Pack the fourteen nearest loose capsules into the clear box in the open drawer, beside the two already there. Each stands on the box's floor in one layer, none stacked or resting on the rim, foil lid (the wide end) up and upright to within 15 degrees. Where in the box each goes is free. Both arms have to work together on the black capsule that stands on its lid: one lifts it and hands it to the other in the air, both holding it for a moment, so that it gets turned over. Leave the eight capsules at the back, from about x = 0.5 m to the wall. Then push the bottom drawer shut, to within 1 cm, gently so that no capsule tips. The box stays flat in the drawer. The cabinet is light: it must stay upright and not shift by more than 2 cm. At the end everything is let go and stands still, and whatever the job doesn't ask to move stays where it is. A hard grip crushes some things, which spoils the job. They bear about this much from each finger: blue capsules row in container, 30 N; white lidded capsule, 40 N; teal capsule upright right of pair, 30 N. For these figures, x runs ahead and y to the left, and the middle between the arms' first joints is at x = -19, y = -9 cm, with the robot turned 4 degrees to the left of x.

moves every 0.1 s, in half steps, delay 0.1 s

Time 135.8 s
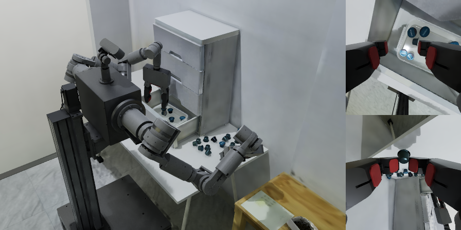C534 R586808604495575566400499493003e538757502 L476789725498599516585510448106e426719725

L541408429500550486500
L542416427502550484500
L540422433500546486500e511452495
L528446454501534491500e506460499
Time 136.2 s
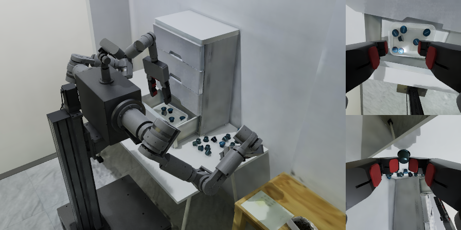C534 R586808604495575566400499493003e538757502 L484771711514598514562503422106e429711724

L518466471502520494500
L506486487501508496500
L501496496
hold
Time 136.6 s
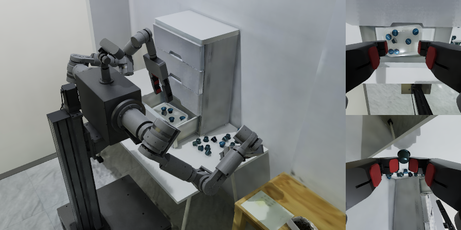C534 R585808604495575566400499493003e538757502 L487767707519597513555501416106e430707723

hold
hold
L504510501498498499500
L509518501498494496500
L519540501493486490500
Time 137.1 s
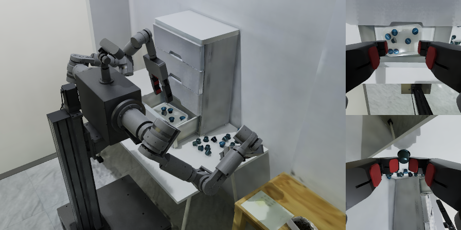C534 R585808604495575566400499493003e538757502 L488768707519597513556500417106e429710724

L527560504490480486500
L531574508488476482500
L535578505485476480500
L534578507486478482500
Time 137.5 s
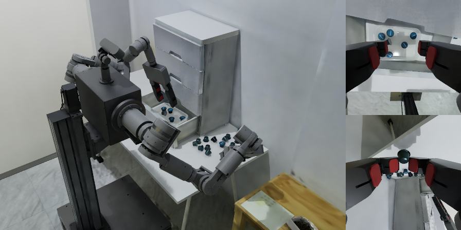C534 R585808604495575566400499493003e538757502 L495782708530595508567485428106e423723727

L533576506489480485500
L527568504493486490500
L522562503496492495500
L519552504
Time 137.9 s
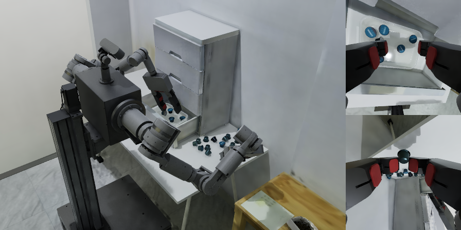C534 R585808604495575566400499493003e538757502 L501796708537593506573475436106e415736728

L521542505
L512538504499500502500
L508530503
L498520506498500506500
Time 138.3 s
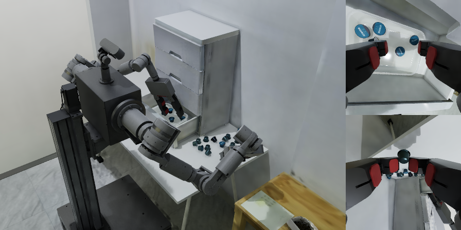C534 R585808604495575566400499493003e538757502 L503804709537593506573475437106e414740727

L490514507497500510500e513498489
L484508506496500512500e517492490
L483504507495500514500
L483502507495500514500
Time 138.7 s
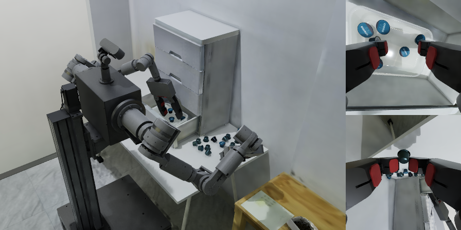C534 R585808604495575566400499493003e538757502 L500807712528596504576480437106e415739727

L480502508496500512500
L479504505497506510500
L479504502497512510500
L479502502497516510500
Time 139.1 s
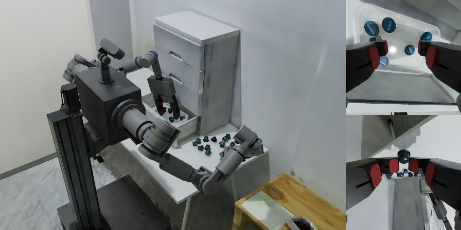C534 R585808604495575566400499493003e538757502 L496808713520598501574485435106e417735727

L479500502499520509500
L480500501500518507500
L484502501501514506500
L489500502502510504500
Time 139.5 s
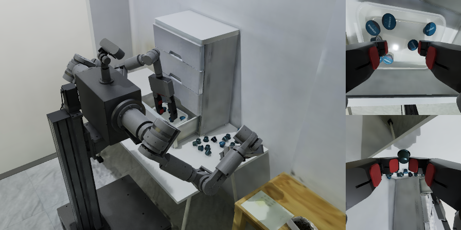C534 R585808604495575566400499493003e538757502 L492808712515599498566488426106e418732728

L492498504502506504500
L495496504504504505500
L496494502505502503500
L496494502503500502500
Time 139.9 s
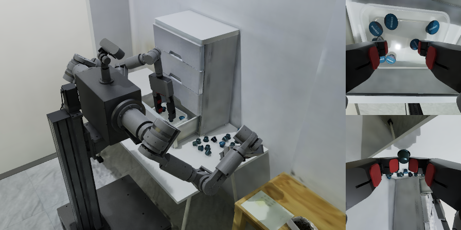C534 R585808604495575566400499493003e538757502 L490808714511599500564493424106e419730728

L497494505503500502500
L495496507
L493498507
L493498507
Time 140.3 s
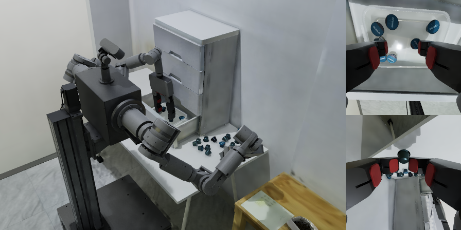C534 R585808604495575566400499493003e538757502 L489807714510599502564495424106e420729728

L494498508
L495492507
L498486503
L497466500
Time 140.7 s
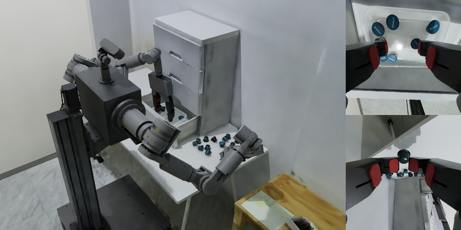C534 R585808604495575566400499493003e538757502 L488805715510599502564495424106e420727728

L500448500
L500426493503502500500
L500412486507504497500
L500402476511510495500
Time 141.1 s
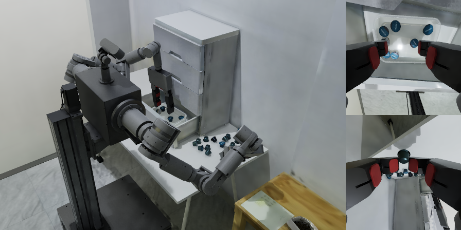C534 R585808604495575566400499493003e538757502 L488791715511599504564496423106e424720728

L498400469513514492500
L496406468513512492500e530456475
L498414469512512494500
L499440477508508496500
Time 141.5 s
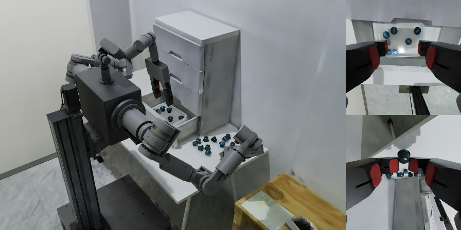C534 R585808604495575566400499493003e538757502 L487772709516598512557500418106e429712724

L500462486505506496500
L499484494
Le497490505
Le497492505
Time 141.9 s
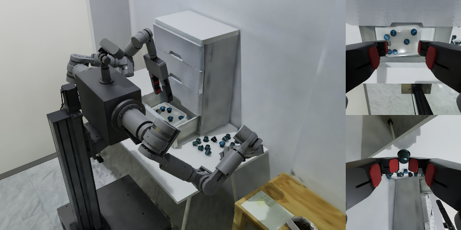C534 R585808604495575566400499493003e538757502 L487767707518597513554501416106e431708722

hold
hold
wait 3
L502512504497498500500
L503522507
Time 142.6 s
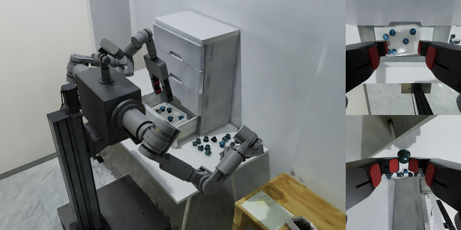C534 R585808604495575566400499493003e538757502 L488767706518598513554501416106e430709723

L507548515490494500500
L512572521483492503500
L510588527480490503500
L512592528479490502500
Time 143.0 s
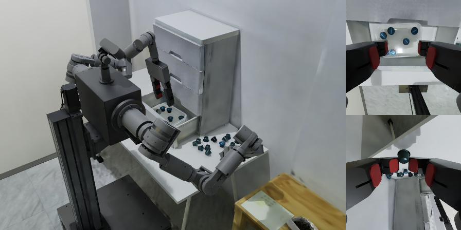C534 R585808604495575566400499493003e538757502 L489778709517598505557494418106e426715726

L510588524484492501500
L509580519489494502500
L506568509494498501500
L505556503
